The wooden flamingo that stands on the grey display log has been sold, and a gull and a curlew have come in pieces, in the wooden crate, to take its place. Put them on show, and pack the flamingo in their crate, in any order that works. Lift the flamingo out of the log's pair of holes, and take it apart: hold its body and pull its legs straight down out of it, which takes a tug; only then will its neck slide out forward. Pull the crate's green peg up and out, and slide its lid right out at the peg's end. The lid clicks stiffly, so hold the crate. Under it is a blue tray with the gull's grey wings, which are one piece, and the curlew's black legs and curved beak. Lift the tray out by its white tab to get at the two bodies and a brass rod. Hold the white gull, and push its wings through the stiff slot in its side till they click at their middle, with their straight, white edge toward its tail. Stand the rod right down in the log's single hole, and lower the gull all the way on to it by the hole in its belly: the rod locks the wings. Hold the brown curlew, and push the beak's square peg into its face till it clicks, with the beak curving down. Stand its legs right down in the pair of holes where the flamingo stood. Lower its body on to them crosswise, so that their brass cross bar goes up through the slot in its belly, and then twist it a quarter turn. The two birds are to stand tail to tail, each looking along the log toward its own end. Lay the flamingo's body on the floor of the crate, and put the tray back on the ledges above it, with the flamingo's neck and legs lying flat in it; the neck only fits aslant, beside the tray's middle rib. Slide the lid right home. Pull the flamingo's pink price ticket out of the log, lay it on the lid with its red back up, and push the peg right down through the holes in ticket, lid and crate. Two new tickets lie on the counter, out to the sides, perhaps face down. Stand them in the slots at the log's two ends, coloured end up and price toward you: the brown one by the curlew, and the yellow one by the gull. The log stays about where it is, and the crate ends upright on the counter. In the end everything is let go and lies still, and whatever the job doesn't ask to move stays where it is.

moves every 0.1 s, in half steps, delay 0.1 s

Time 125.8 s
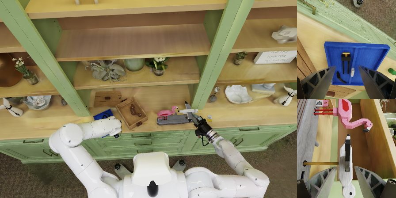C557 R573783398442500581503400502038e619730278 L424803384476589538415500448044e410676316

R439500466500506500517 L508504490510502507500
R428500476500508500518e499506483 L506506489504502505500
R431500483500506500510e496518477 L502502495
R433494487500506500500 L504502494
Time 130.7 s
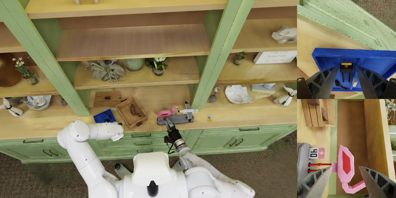C557 R527783388459499591501400499055e609751268 L422814388473585545414500448034e413685323

L500500500
hold
hold
hold
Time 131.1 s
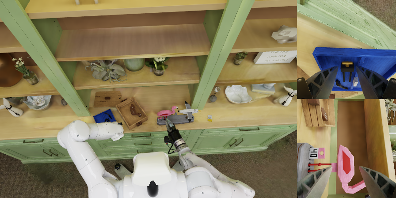C557 R527783388459499591501400499055e609751268 L422814389473585545414500449034e413685323

L500500500500500500495
L501498502500500500495
L503498503
L503500503
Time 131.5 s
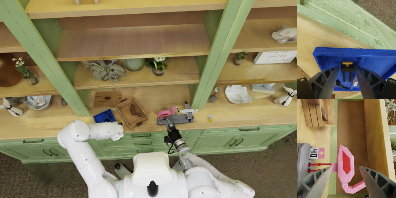C557 R527783388459499591501400499055e609751268 L422814389473585545414500449030e413685323

L503502503
L500506500
L500508500
L500508500
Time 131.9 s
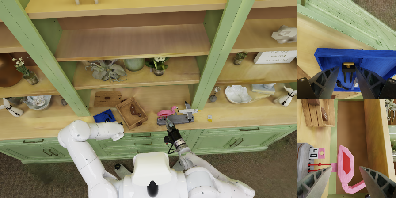C557 R527783388459499591501400499055e609751268 L423814389473585545414500449029e413685324

L501504502502500499470
L502502504502500499470
L501500502500500500477
L500500500500500500477
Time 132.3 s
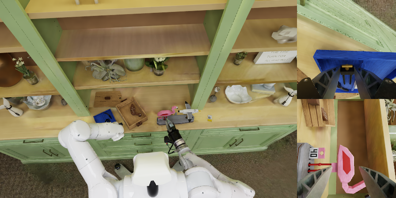C557 R527783388459499591501400499055e609751268 L423815389473585545414500449023e413685324

L500500500500500500477
L498494501
L498488501
L498476501
L499468498
L498460501
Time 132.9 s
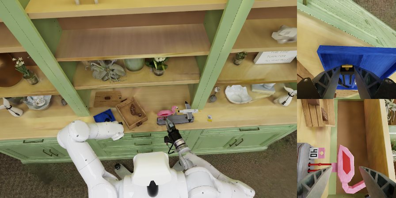C557 R527783388459499591501400499055e609751268 L423812389473585545414500449023e413683323

L497460499
L496476500
L497492499
L497502497
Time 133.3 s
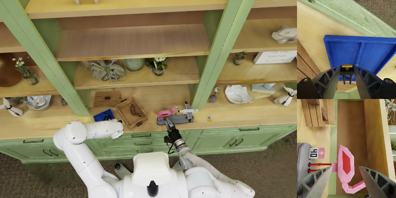C557 R527783388459499591501400499055e609751268 L423805389473585546414500449023e412679320

L497502497
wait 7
R495500509
R491498519497500499500
R487498530495498498500
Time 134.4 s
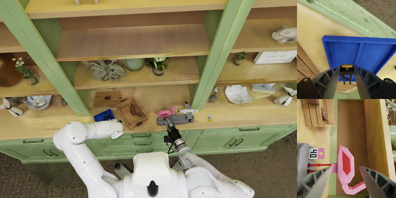C557 R527783389459500591500400500055e608752269 L423806389473585545414500449023e412679320

R483496536
R482496539498498501500
R484500538
R486500533
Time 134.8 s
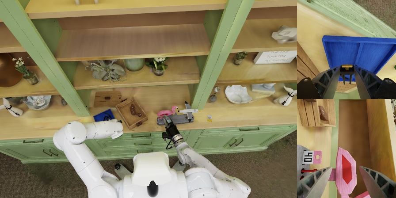C557 R523783396458502591500400503055e606755273 L423806389473585545414500449023e412679320

R488500527
R492502517
R498500510
R499502503499500498460
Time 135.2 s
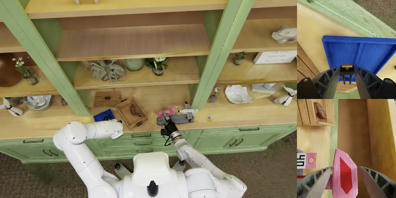C557 R522782400458502591500400502055e604758276 L423806389473585545414500449023e412679320

R498502501499500498460
R498500501500500500460
R500500500500500500460
R500500500500500500460
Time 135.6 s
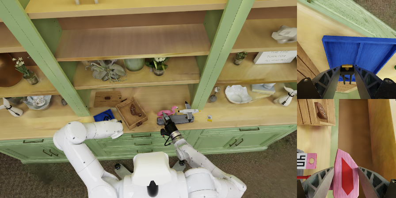C557 R521783401458503591499400503044e604758276 L423806389473585545414500449023e412679320

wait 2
R500490500
R500480500
R503464501
R503456501e506492493
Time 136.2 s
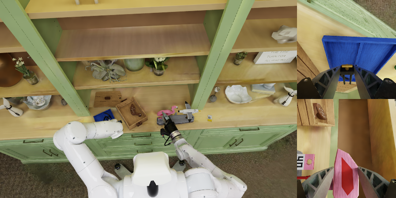C557 R521781400458503591499400504044e604758276 L423806389473585545414500449023e412679320

R503460501e503496492
R500468500
R500482500
R503492501
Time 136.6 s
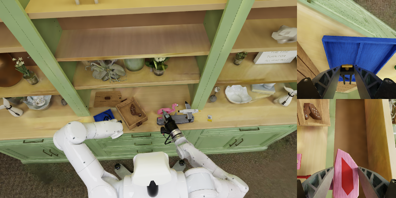C557 R521774400458503591499400503044e605757275 L423806389473585545414500449023e412679320

R503498503
hold
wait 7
R513480494 L503492497501494493490
R525458491498500496490 L505486491501488487490
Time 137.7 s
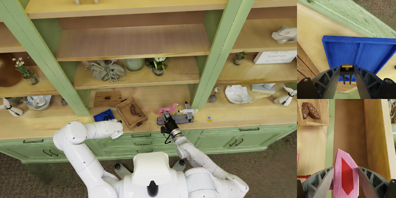C557 R522773401458503591500400503044e606755275 L423806389473585545415501448023e411679319

R532440488498500495490 L507478492503484481490
R533434485498498495490 L510474493504484479490
R524450489 L509480496503488483490
R528454489500500496490e526448488 L510480498503488483490
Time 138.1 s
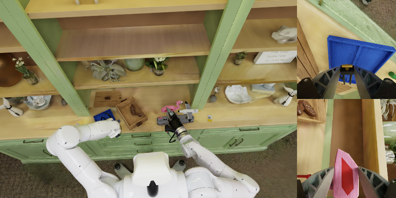C557 R528763399458506590497400505044e613744274 L423802386479588543421510439023e406678314

R538452487498500496490e530430484 L510476493502484479490
R541446488498500495490 L508474494504484479490
R545452488 L508474494504484479490
R554458489498498496490 L509474491503482477490
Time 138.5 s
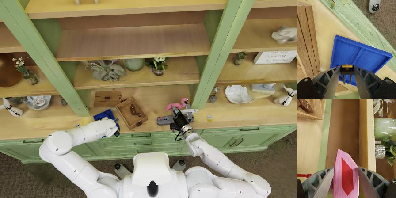C557 R535753397458508590495400507044e618732271 L425799384486590542430521432023e400678307

R556470492498498496490 L508476494504484479490
R566474496 L511476495504484479490
R573478496499500498490 L515476493502482479490
R576482499 L514476496502482479490
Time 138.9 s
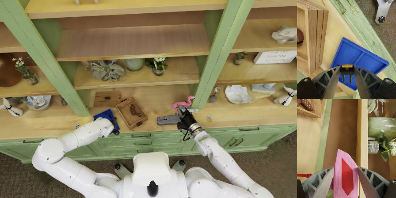C557 R547746395455511589492401508044e617731258 L427794381496591541445532423023e393681299

R577486500502500499490e492490462 L523476503503482481490e479520477
R579492500e496484471 L528476505503480483490
R581498501499500498490 L536478506504482480490
R579508500 L545476508504480480490
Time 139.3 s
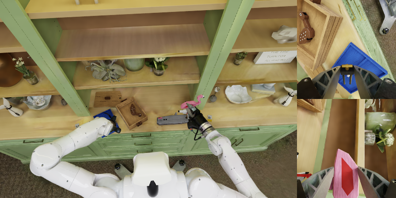C557 R561744394454510588492401507044e615731251 L432790381502591542460540417023e390683296

R580516501501502502490 L557474514503476481490
R564518500 L550478515502482486490
R553532500e504486498 L554480517503482488490
R548544500502502504490e507484506 L564478520504476485490
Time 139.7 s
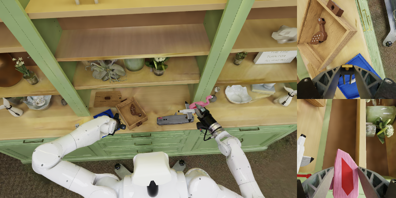C557 R573746394454509588493400506044e614731249 L440787383505590544477544413023e391685298

R544550500 L560480517502482486490
R532560499500504504490 L559482515502482486490
R526566499502504505490 L562478520504478485490
R522566499 L558480518503482488490
